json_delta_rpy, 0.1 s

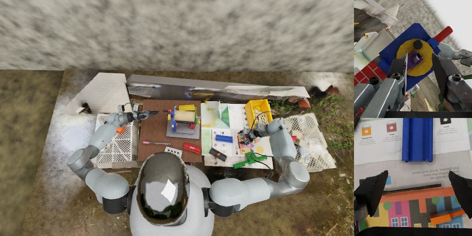R 362 -467 55, -4 51 -86, 99 -11 -11, 73. L 474 111 254, 13 -98 16, -65 4 76, 29. Camera 63 -34 1337, 33 1 -94, 3 -100 0

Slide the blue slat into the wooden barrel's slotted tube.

{"right": {"position": {"x": 0.3, "y": 3.2, "z": -5.8}, "grip": 0.80}, "left": {"grip": 0.33}}
